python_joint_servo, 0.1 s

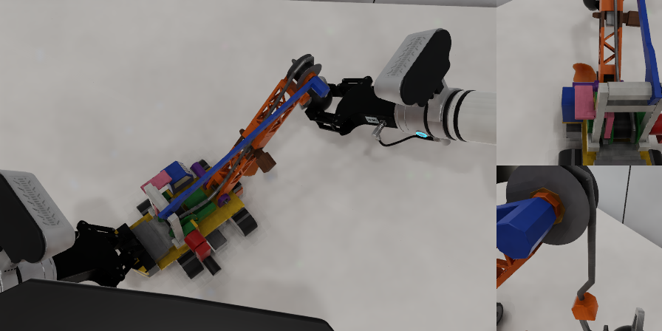R joints 43 80 18 51 2 29 -113, 463 -161 86, 46 61 -64, 80 -61 0, 41. L joints -2 -84 -47 -116 -42 41 185, 261 109 98, 36 -50 -79, -80 -60 2, 12. Camera 97 -34 756, 38 -2 -93, -4 -100 0
right.servo_j([0.744, 1.389, 0.306, 0.898, 0.042, 0.498, -1.980])
right.gripper.move(0.041)
left.servo_j([-0.042, -1.459, -0.819, -2.031, -0.736, 0.712, 3.221])
left.gripper.move(0.012)

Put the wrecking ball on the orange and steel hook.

right.servo_j([0.736, 1.395, 0.308, 0.901, 0.040, 0.495, -1.991])
right.gripper.move(0.029)
left.gripper.move(0.000)
